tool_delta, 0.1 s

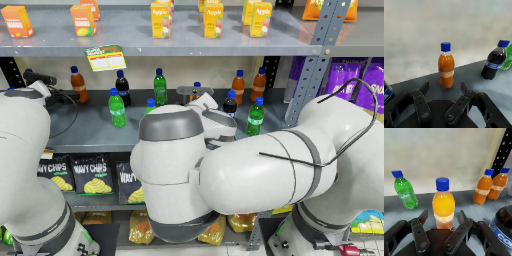R 29 618 883, 9 37 92, 99 0 -10, 88. L -491 623 950, 35 38 86, 93 0 -38, 88. Camera 690, 1 64 77, 100 -2 0

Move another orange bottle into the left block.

R501500504500500500500 L497501493500500500501
